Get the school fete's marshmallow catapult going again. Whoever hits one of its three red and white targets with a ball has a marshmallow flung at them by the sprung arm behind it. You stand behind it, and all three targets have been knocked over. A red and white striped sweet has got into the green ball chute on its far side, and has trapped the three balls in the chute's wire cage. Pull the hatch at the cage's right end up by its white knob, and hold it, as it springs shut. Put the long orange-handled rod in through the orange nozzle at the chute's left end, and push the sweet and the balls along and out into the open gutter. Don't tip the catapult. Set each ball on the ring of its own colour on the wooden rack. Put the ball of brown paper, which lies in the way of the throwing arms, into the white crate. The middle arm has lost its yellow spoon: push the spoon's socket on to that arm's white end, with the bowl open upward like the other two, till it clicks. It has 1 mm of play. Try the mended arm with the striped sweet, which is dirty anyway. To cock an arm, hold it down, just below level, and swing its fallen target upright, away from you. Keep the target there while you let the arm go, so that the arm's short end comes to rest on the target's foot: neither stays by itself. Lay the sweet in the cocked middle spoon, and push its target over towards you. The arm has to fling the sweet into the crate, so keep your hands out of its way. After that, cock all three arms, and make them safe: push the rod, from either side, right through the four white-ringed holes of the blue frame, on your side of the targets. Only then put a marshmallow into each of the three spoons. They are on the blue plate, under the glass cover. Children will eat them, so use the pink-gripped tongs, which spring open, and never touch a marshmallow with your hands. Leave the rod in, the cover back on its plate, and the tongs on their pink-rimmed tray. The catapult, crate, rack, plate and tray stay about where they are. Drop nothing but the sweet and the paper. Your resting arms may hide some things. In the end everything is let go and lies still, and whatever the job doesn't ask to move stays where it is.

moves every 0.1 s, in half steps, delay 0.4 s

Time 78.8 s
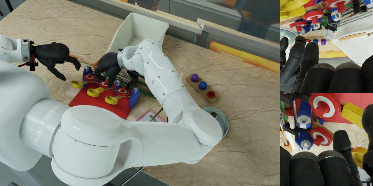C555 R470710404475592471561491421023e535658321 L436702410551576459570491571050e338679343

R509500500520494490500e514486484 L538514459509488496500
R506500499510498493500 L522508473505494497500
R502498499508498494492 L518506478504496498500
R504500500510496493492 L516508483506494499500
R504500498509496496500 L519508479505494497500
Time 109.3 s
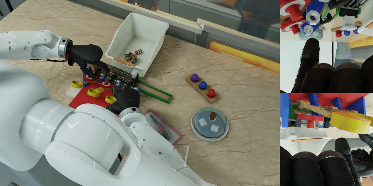C555 R478710381436569534461509408052e538650272 L463714418539576447592473529036e348661399

L520490481529514510495
L522490480528514511493
L522490480530516512494
L513492487519510506500
L512492488513508505500
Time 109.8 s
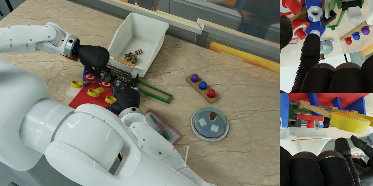C555 R478710381436569534461509408052e538650272 L467712414524591466597478510021e350658402

L511496490517510507500
L515492486519512506500
L514494488519510506488
L513494487519510506488
L513494487519510506500
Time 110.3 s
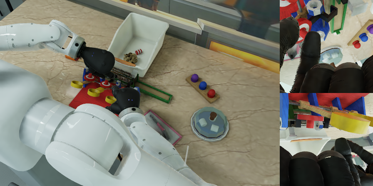C555 R477710381436569534461509408052e538650272 L470711411513598483599486497013e353657404

L511496490512506505500
L505496493
hold
hold
hold
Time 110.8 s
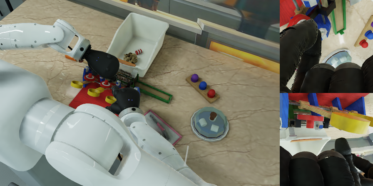C555 R477710381436569534461509408052e538650272 L473710409506600498599494488000e357656406

hold
R492518488
R486534476
R482554464
R484560463
R485568465 L510518479
R487572469 L520536459
